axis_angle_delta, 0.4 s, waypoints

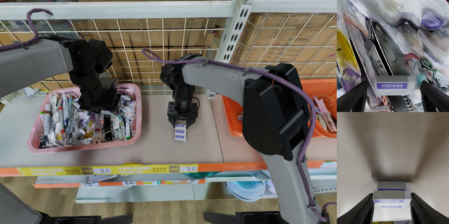R 323 -52 29, -26 2 -97, -10 -99 0, 41. L 346 207 101, 0 0 -100, -11 -99 0, 62. Camera 56 2 554, 53 -1 -85, -2 -100 0

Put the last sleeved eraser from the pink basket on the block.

right position: -0.2 -0.2 0.1; rotation: -0.01 0.91 -0.40 1.3; gripper: 6.2
left position: 0.0 0.0 -0.2; rotation: 0.24 0.81 0.53 0.9; gripper: 3.4
